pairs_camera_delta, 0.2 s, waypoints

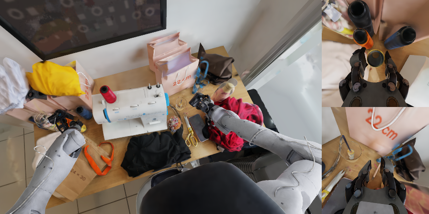R 205 -59 956, -47 -54 70, 61 -77 -18, 25. L -486 97 924, -40 -24 88, 79 -57 20, 49. Camera 1015, 0 -32 -95

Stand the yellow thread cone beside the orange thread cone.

R: position x=+11 y=-7 z=+16 rotation rx=-7.2 ry=+1.3 rz=+6.4 grip=-4 | L: position x=+0 y=+0 z=+1 rotation rx=-0.1 ry=+0.0 rz=+0.2 grip=+26
